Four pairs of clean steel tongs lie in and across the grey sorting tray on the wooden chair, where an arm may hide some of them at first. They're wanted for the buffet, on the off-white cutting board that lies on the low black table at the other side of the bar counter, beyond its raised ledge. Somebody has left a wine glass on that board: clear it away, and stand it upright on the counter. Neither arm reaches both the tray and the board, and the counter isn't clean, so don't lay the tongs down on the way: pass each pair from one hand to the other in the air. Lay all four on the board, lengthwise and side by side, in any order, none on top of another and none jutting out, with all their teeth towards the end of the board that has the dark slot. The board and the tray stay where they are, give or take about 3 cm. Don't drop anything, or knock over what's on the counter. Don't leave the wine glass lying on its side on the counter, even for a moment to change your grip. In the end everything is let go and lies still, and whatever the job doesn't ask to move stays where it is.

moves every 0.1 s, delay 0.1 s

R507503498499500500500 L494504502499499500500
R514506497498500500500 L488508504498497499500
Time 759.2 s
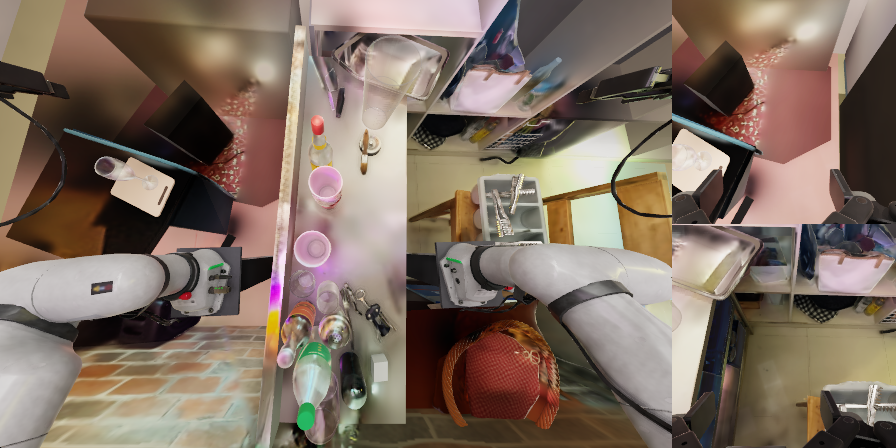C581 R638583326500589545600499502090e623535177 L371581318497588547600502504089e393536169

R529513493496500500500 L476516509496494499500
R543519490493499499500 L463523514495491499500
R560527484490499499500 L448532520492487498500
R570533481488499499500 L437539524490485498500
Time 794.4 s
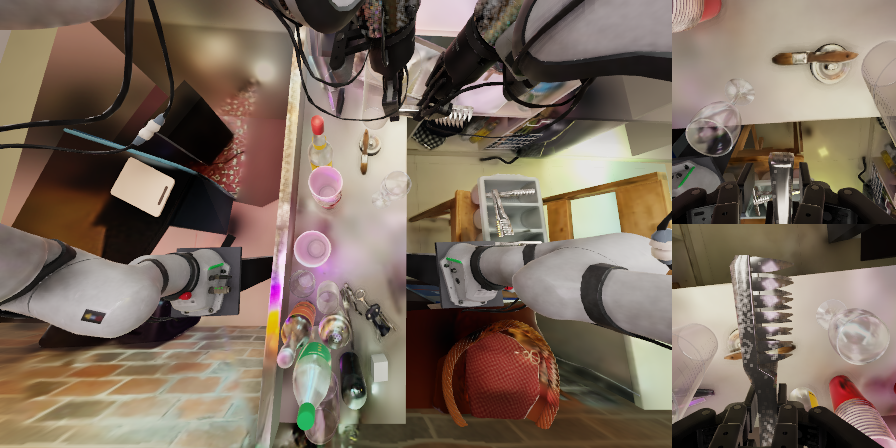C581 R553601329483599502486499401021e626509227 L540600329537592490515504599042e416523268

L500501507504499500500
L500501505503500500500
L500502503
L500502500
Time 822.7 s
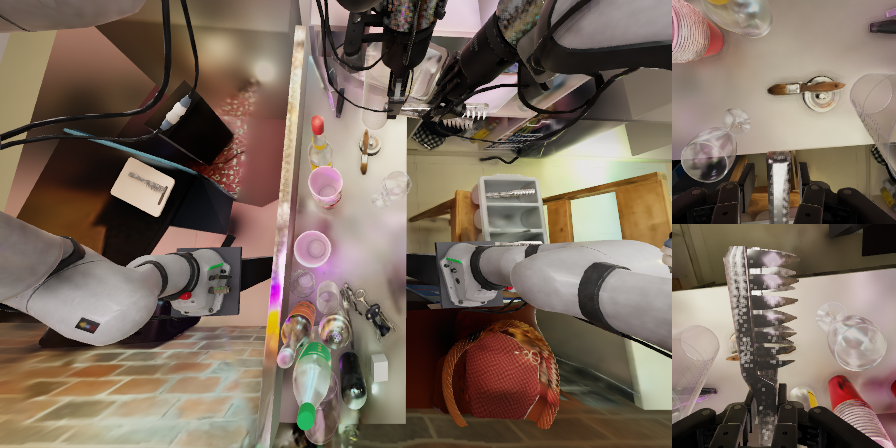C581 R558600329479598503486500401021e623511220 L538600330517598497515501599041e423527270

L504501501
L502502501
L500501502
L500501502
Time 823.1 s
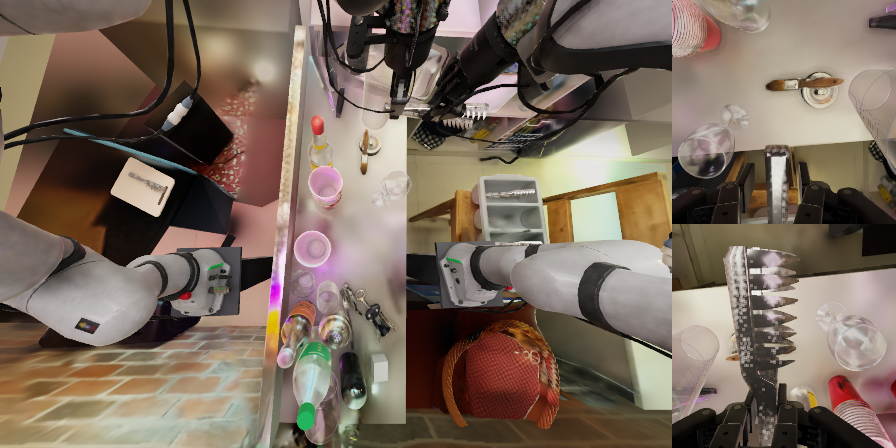C581 R558600329479598503486500401021e623511220 L539600330518598497515500599041e424527270

L499500501
hold
hold
hold
L500499500499500500460
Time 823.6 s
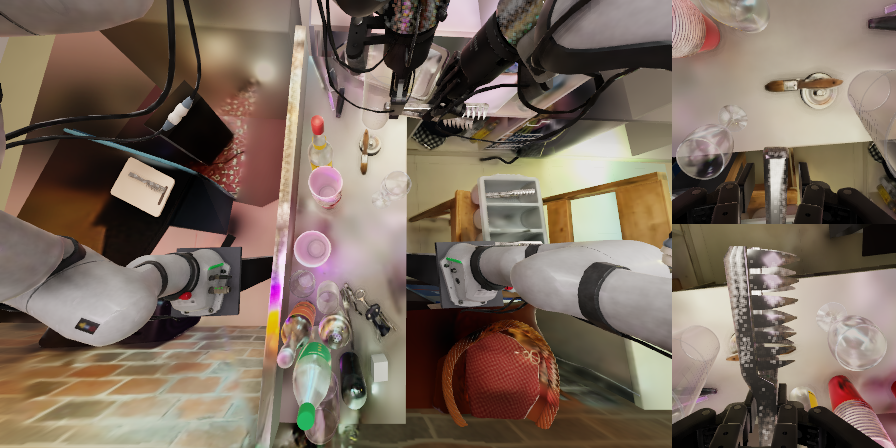C581 R558600329479598503486500401021e623511220 L539600330518598498515500599041e424528270

L500499500499500500460
L500499500499500500460
L500499499499500500474
L500499499499500500479
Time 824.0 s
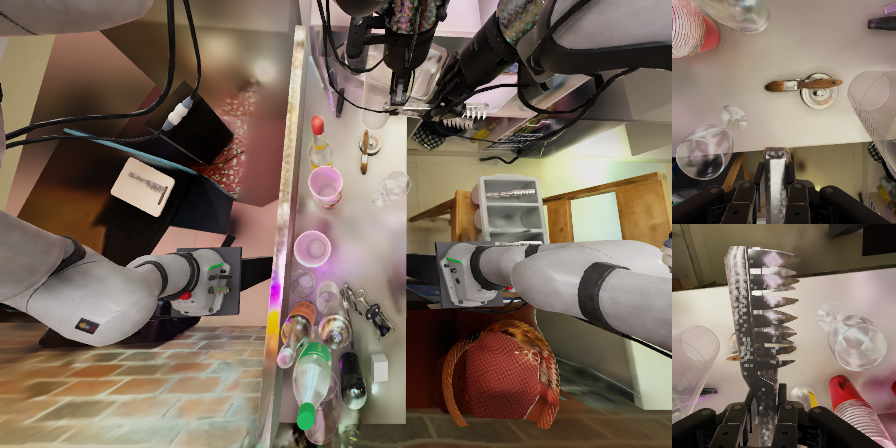C581 R558600329479598503486500401021e623511220 L539600331518598498515500599020e424528270

L500499499499500500479
L500499499499500500479
hold
hold
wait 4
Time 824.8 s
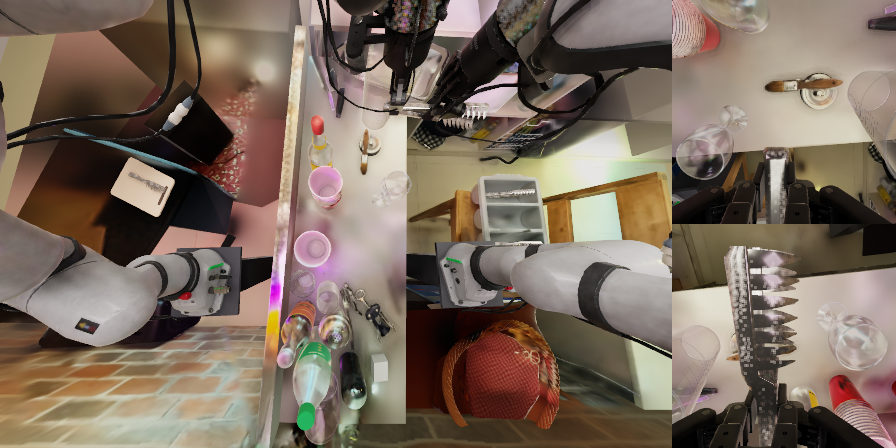C581 R558599329479598503485500401020e623511220 L539600331518598497515500599020e424528270

R500500499500500500526
R500500499500500500526
R500500499500500500526
R500500499500500500519
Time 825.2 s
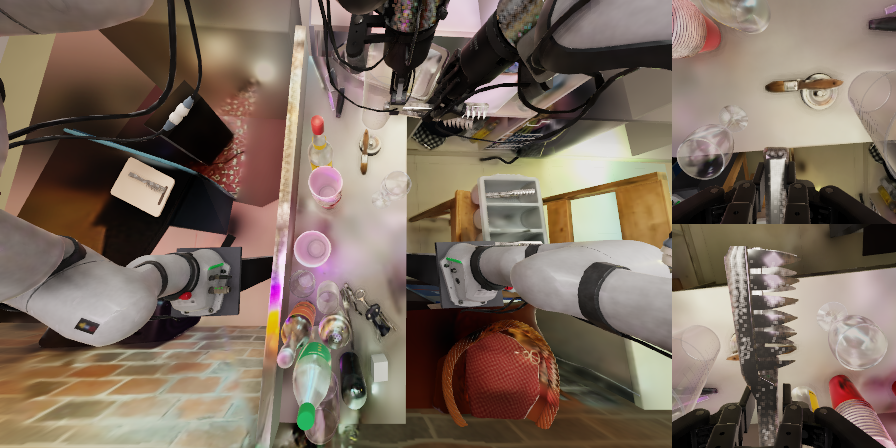C581 R558599329479598503486500401034e623511220 L539600331518598497515500599020e424528270

R500500499500500500506
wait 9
R502493499
R504486499
R507470499
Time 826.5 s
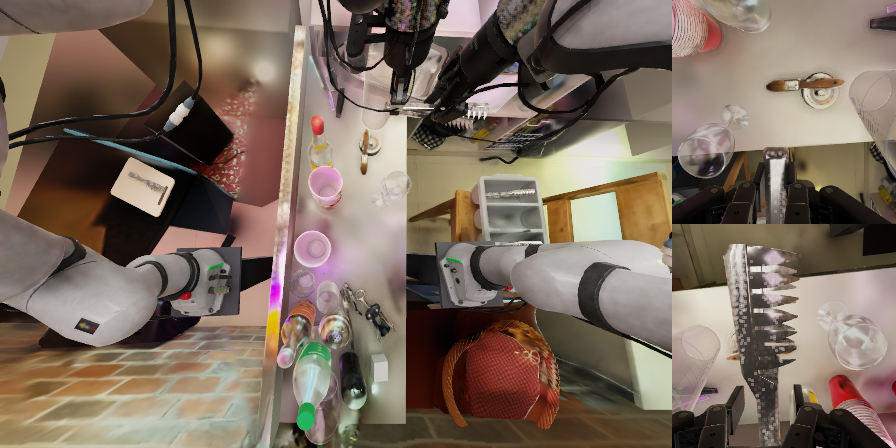C581 R558599329479598503486500401046e623511219 L539600330518598497515501599020e424528270

R511456498
R527447506
R543444513499499499500
R564460524499498498500 L494497504
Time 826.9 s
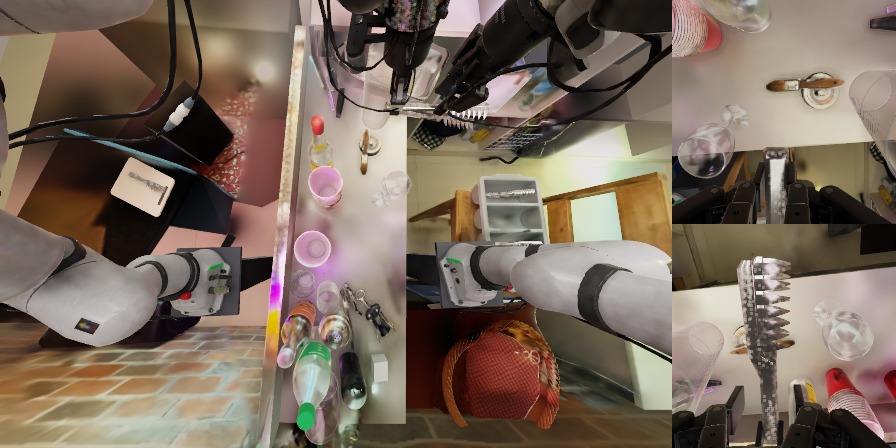C581 R560588328478597503485500401046e624511216 L539600330518598497515501599020e424528270

R578478533500496496500 L489494509
R588497532500495496500 L477488518
R591510527499495496500 L465481526
R591518519498494496500 L449473535501503500490
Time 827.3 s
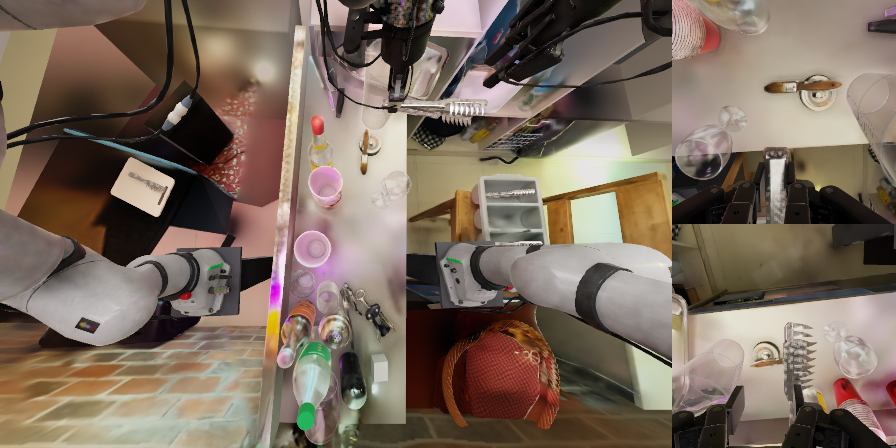C581 R581579335478597504485501401046e625512215 L537599333518598496514501599020e423527270

R591524512498494495500 L437466540501503501490
R590529506498494495489 L427464542501504501490
R590532502498494495489 L423466542501504501490
R589534498498494496490 L421471540502504501490
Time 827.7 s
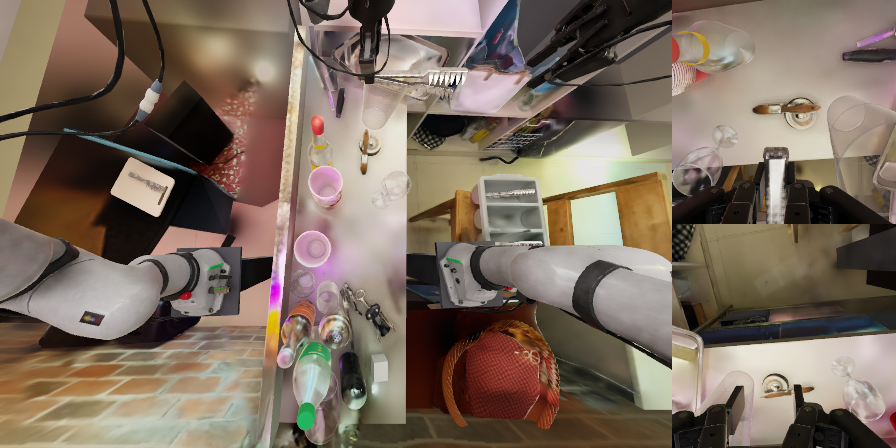C581 R607584338479598504487501401041e626512215 L521592346519598496516501599020e416525271

R589535497499495496500 L420476538501504501490
R589537494499495496500 L418482535501503501490
R588539491499495496500 L416486533501503501490
R586543486499494496500 L415491530501504501490
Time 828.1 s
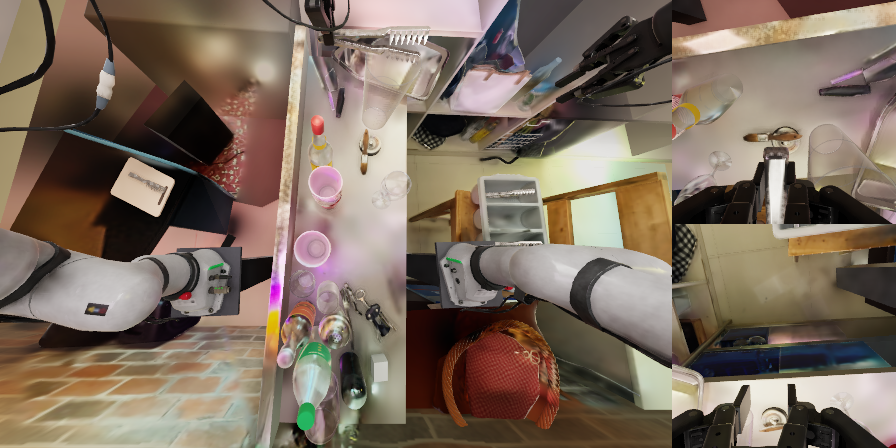C581 R632592336480598503489501401036e627512215 L498585360519598496518501598020e408522271

R584546483499494496500 L413493528501504501490
R581549477498494495500 L413498525501504501490
R578551472498494495500 L412500522501503501490
R574553466498494495500 L412506518500503501490
